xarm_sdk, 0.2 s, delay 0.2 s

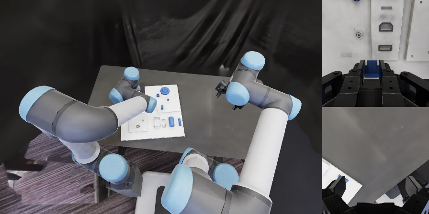R 334 -250 306, 0 2 -100, -68 -73 -1, 85. L 421 264 69, -2 16 -99, -99 -16 0, 20. Camera -151 37 1080, 48 3 -87, 8 -100 1
right.set_servo_cartesian([334.2, -249.9, 306.0, -179.4, 0.6, -42.8])
right.set_gripper_position(849)
left.set_servo_cartesian([421.4, 263.5, 69.3, -179.9, 9.0, -80.9])
left.set_gripper_position(196)

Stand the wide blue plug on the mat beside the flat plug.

right.set_servo_cartesian([334.1, -249.9, 305.9, -179.4, 0.6, -42.8])
left.set_servo_cartesian([419.8, 290.7, 66.3, -180.3, 16.5, -81.0])
left.set_gripper_position(0)
